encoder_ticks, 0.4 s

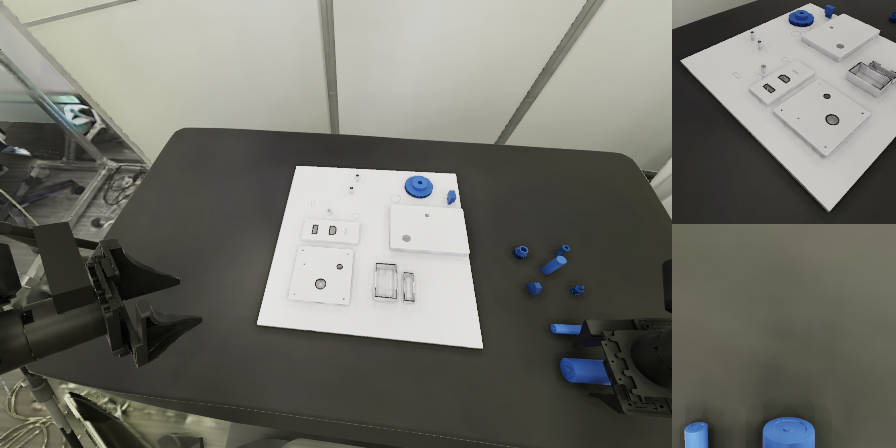R joints -19 96 56 -44 15 70, 266 -342 22, 1 -27 -96, -100 -1 -1, 63. L joints 25 75 47 -32 54 55, 296 262 119, 60 -61 -51, -70 -71 2, 74. Camera 191 13 515, 54 8 -84, 8 -100 -4
1834,3136,2681,1543,2214,2844,63,2337,2907,2579,1679,2666,2668,74

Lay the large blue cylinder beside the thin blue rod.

1835,3031,2684,1539,2210,2845,62,2337,2907,2579,1679,2666,2668,74
